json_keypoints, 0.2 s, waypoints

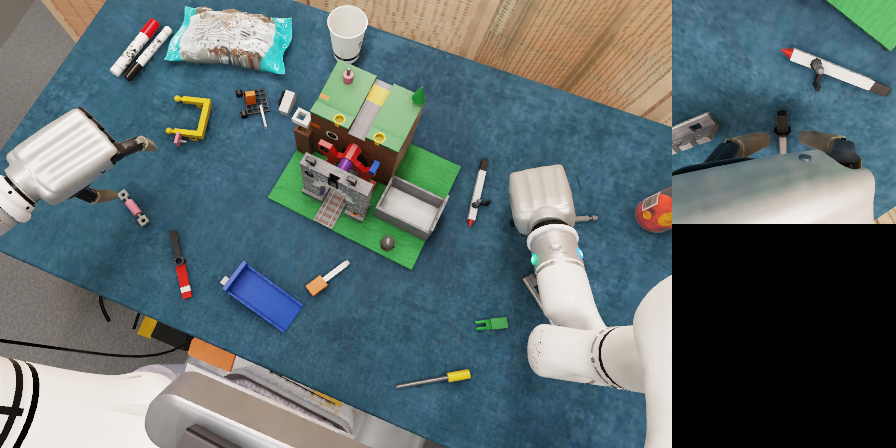R 475 -239 67, 8 -15 -99, 90 44 0, 27, tips -4 72 125, -2 123 132, -9 86 77, -27 86 72, -46 90 69. L 259 326 186, 34 -16 -93, 84 -39 37, 82, tips -3 48 136, -2 147 144, 10 86 85, 28 87 81, 46 93 78. Camera 132 -46 767, 28 11 -95, 39 -92 0
{"right": {"points": [465.1, -221.1, 185.6, 453.3, -249.8, 67.3, 495.8, -228.8, 67.5], "thumb": [-3.8, 72.2, 125.0], "index": [-2.3, 123.5, 131.8], "middle": [-8.9, 86.0, 77.1], "ring": [-26.8, 85.6, 72.1], "little": [-45.8, 90.4, 68.8]}, "left": {"points": [218.4, 345.2, 297.1, 301.9, 306.4, 204.8, 216.0, 346.5, 166.7], "thumb": [-3.0, 47.9, 135.5], "index": [-2.2, 146.8, 143.8], "middle": [9.7, 85.8, 85.1], "ring": [27.7, 87.1, 80.6], "little": [46.3, 93.3, 77.9]}}

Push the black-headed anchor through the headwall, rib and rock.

{"right": {"points": [466.3, -223.7, 176.8, 456.7, -254.0, 58.8, 497.6, -233.3, 59.1], "thumb": [-3.9, 72.8, 124.8], "index": [-2.2, 122.7, 131.6], "middle": [-8.9, 86.0, 77.0]}, "left": {"points": [218.4, 345.1, 297.1, 304.8, 304.9, 206.1, 213.0, 347.8, 165.4], "thumb": [-3.0, 48.0, 135.6], "index": [-2.2, 146.7, 143.8]}}
